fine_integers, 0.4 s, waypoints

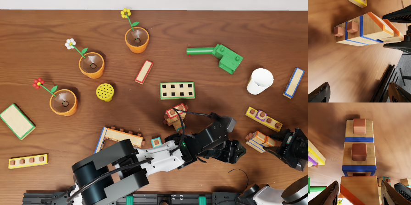R 185 -337 84, 34 49 -80, -83 56 -1, 42. L 165 -223 88, 5 -83 -56, -37 -53 76, 58. Camera 24 31 901, 34 0 -94, 0 -100 0
18533,-33741,8406,-12023,22436,3865,4237,16451,-22345,8756,21398,-3783,2745,5834

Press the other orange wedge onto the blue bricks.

18548,-33741,8615,-12089,22387,3865,4260,16450,-22332,8750,21410,-3785,2747,5884
